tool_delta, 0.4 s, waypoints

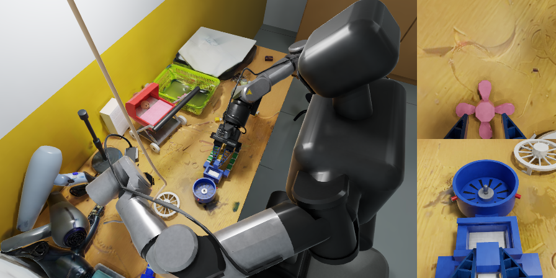R 33 806 481, -37 57 -74, -90 0 44, 18. L -241 804 388, -7 91 41, 99 0 16, 28. Camera 866, 0 81 59, 100 0 0

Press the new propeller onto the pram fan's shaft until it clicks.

R495501501500500501482 L500500500500500500499
